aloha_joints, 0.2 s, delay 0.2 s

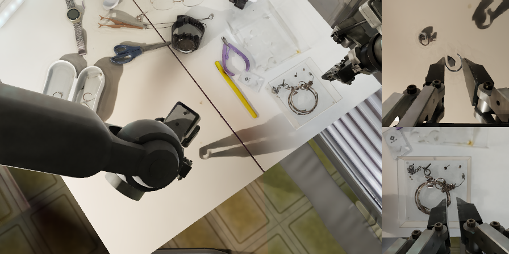R joints -98 -58 26 97 108 -21 -26, 492 -337 99, 18 15 -97, 64 -77 0, 13. L joints -46 -70 90 -122 -150 18 -53, 328 -19 43, 19 -15 -97, -60 -80 0, 21. Camera 160 0 866, 27 -6 -96, -2 -100 6
[-0.805, -1.227, 1.577, -2.134, -2.620, 0.308, -0.924, 0.24, -1.710, -1.007, 0.460, 1.696, 1.881, -0.364, -0.457, 0.15]

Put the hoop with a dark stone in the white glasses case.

[-0.859, -1.116, 1.584, -2.123, -2.517, 0.505, -0.808, 0.00, -1.710, -1.007, 0.460, 1.696, 1.881, -0.364, -0.457, 0.16]
